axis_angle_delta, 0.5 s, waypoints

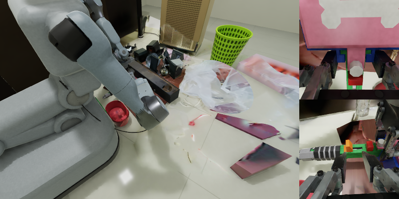R 269 127 140, -2 83 -56, 100 4 1, 28. L 339 178 73, 1 1 -100, 4 -100 -1, 48. Camera -97 -660 893, 43 53 -74, 77 -63 0

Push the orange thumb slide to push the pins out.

right position: -0.9 3.9 -2.7; rotation: 0.91 0.40 0.03 0.6; gripper: 3.0
left position: 0.2 -0.1 0.5; rotation: -0.52 -0.79 0.33 0.4; gripper: 0.5
